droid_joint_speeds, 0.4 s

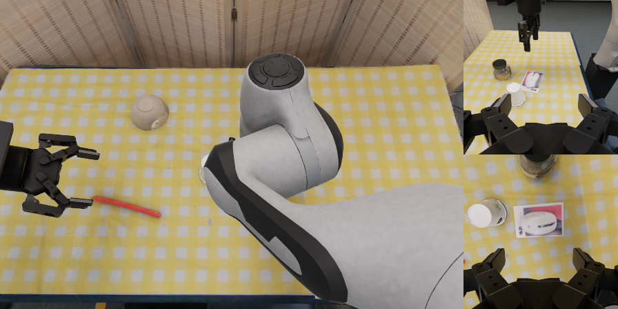R joints 21 -9 3 -143 0 133 -9, 412 -68 203, -1 -1 -100, -22 -98 2, 85. L joints 0 -18 30 -147 -43 96 88, 353 250 290, 4 -86 -50, -100 -5 2, 84. Camera 161 -15 851, 40 1 -92, 2 -100 0

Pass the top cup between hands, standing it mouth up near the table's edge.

[0.07, 0.29, 0.05, 0.20, -0.03, 0.11, -0.50, 0.00, 0.07, 0.18, 0.19, 0.17, -0.02, -0.36, 0.11, 0.01]
